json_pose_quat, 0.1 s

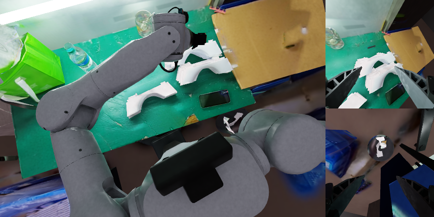R -75 -538 -162, 18 -29 -94, 85 53 0, 78. L 378 -228 248, 29 -51 -81, -58 -76 28, 78. Camera 113 19 796, 15 -8 -98, -46 -89 0
{"right": {"position": [-0.075, -0.538, -0.162], "rotation": [0.153, 0.479, 0.860, -0.086], "gripper": 0.078}, "left": {"position": [0.378, -0.228, 0.248], "rotation": [0.217, 0.912, -0.266, 0.224], "gripper": 0.078}}

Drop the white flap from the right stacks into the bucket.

{"done": true}
